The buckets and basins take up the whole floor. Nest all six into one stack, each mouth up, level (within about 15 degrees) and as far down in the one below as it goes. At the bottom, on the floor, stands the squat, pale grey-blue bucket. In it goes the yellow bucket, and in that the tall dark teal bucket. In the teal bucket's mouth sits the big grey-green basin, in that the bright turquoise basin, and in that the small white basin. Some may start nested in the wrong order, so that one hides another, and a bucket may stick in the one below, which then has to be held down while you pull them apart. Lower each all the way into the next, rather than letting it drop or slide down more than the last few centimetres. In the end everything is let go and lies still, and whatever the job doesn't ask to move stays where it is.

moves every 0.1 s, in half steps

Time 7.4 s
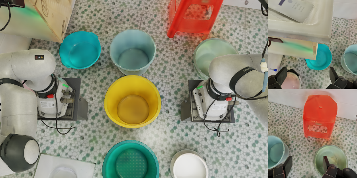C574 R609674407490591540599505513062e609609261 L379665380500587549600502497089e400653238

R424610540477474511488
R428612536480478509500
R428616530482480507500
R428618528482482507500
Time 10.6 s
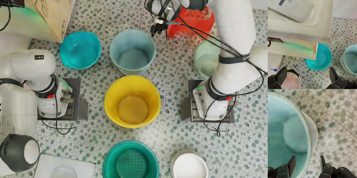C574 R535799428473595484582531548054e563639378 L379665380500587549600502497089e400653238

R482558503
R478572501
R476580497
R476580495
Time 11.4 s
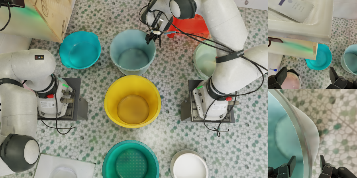C574 R528821426473595484582531548054e560658382 L379665380500587549600502497089e400653238

R498512500
R498506502
hold
hold
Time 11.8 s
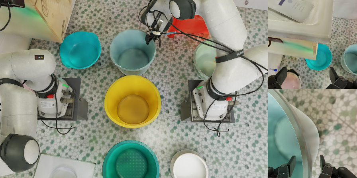C574 R528822426473595484582531548054e560659382 L379665380500587549600502497089e400653238

hold
hold
R502502500498500500460
R502502500498500500460
R500502500500500500460
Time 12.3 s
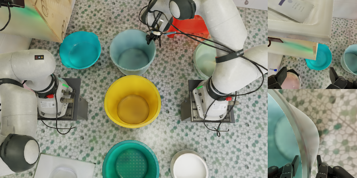C574 R528822426473595483582532548037e560659382 L379665380500587549600502497089e400653238

R500502500500500500460
R500500498500500500467
R502500500500500500477
R500500500500500500485
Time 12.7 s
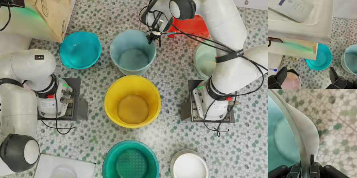C574 R528822426473595484582531548015e560659382 L379665380500587549600502497089e400653238

R500500500500500500485
R500500500500500500485
hold
hold
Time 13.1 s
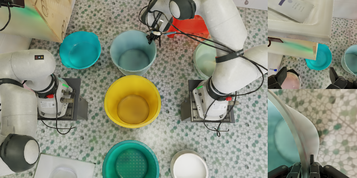C574 R528822426473595484582531548014e560659382 L379665380500587549600502497089e400653238

hold
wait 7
R500490500
R500480500
R508464500500502500490
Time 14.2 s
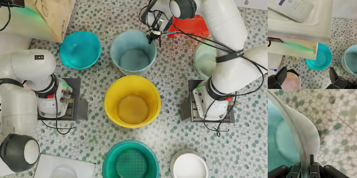C574 R529821426473595484582531548014e561657383 L379665380500587549600502497089e400653238

R516454501500506500490
R559462489500518500490
R595476477500528502490
R622484466500516502490
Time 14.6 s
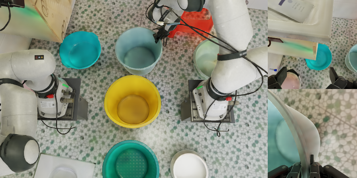C574 R543815423473595487588530537014e567649384 L379665380500587549600502497089e400653238

R618480470
R605470479500490502490
R601470481500480502490
R581486486498482502490
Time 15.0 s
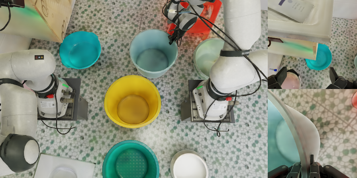C574 R567811419473595485584530544014e580643387 L379665380500587549600502497089e400653238

R561502491500488502490
R522508495500494502490
R500504496
R490496501
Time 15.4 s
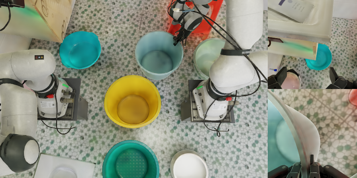C574 R572812417473595484582531548014e584643388 L379665380500587549600502497089e400653238

R494496504
R500496502
hold
hold
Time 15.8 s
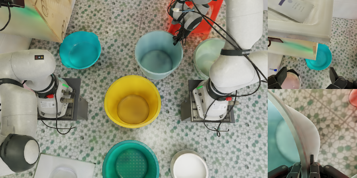C574 R572812418473595484582531547014e584643388 L379665380500587549600502497089e400653238

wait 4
R500514500
R500528498
R500540500
R500544502502500498490
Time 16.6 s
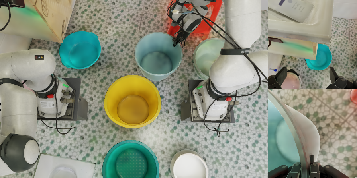C574 R572817417473595483582531547014e584647389 L379665380500587549600502497089e400653238

R498534504
R498526502
R498518502
R500514504
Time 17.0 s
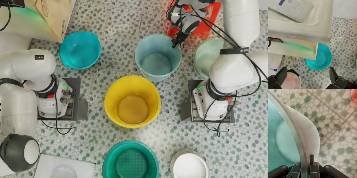C574 R572821417474595484582531547014e584651391 L379665380500587549600502497089e400653238

R500510502
R500508502
R500506500
R500506502
R500506502
R500506502
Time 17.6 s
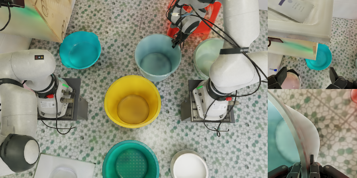C574 R572822418474595484582531547014e584652391 L379665380500587549600502497089e400653238

R500506500
hold
hold
hold
hold
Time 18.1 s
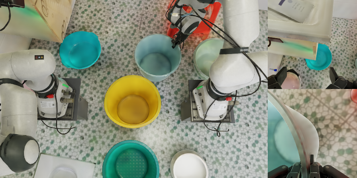C574 R572822417474595484583531547014e584652391 L379665380500587549600502497089e400653238

R502500500502500500531
R502500500500500500531
R500498500500500500531
R500498500500500500523
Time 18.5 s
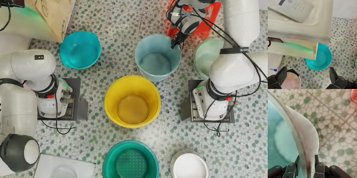C574 R572822418473595485582531548036e585651391 L379665380500587549600502497089e400653238

R508472504500500500514
R516444507500500500505
R525408511
R527394511
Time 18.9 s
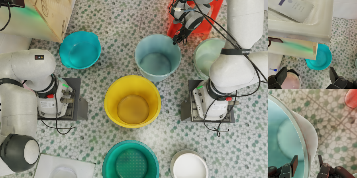C574 R575810420473595485583530548046e585642388 L379665380500587549600502497089e400653238

R508408492498494500500
R485426473498490502500
R451444441496482502500
R430444424496476502500
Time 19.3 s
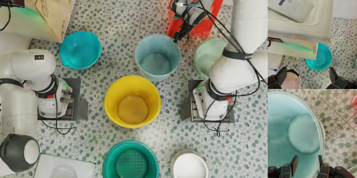C574 R570795413473594481577533555046e584627380 L379665380500587549600502497089e400653238

R413446409496472504500
R411450405498472504500
R411460405496472504500
R411462407496472502500
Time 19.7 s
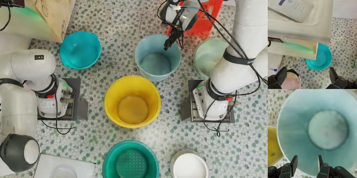C574 R550785394475593473562537569046e577618370 L379665380500587549600502497089e400653238

R407466405496472502500
R407468403496472502500
R409476403496472504500
R409480405496472504500
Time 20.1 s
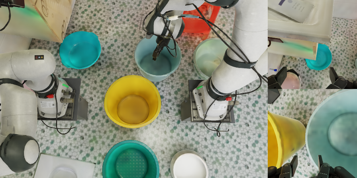C574 R530780373479591465545541579046e569613361 L379665380500587549600502497089e400653238

R411488405496474502500
R413494407496476500500
R434510428498482500500
R455526450498490500500
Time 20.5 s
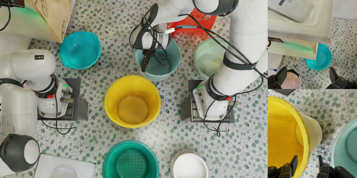C574 R514779355485590460532543585046e562614356 L379665380500587549600502497089e400653238

R485524481
R494508498
R500496504
hold
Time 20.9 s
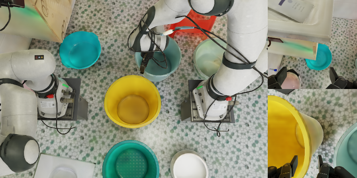C574 R513781354485590459531543585046e560616357 L379665380500587549600502497089e400653238

hold
hold
hold
hold
R496516494500500502514
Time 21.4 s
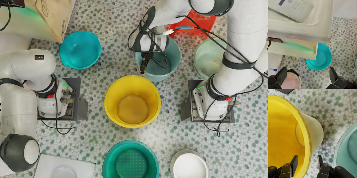C574 R513782354485590459531544585047e560617358 L379665380500587549600502497089e400653238

R493530486500500502514
R489556475500500500511
R485568471
R484574467
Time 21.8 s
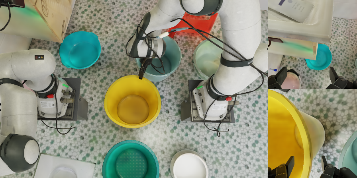C574 R511793348485590459531544585059e555626363 L379665380500587549600502497089e400653238

R486576467
R489558475
R491542486
R492522494
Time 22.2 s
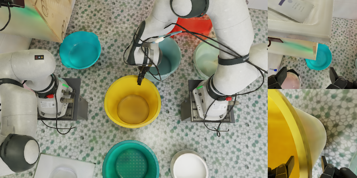C574 R509803343485590459531544585059e551638368 L379665380500587549600502497089e400653238

R494516494
R498510496
R500506498
hold
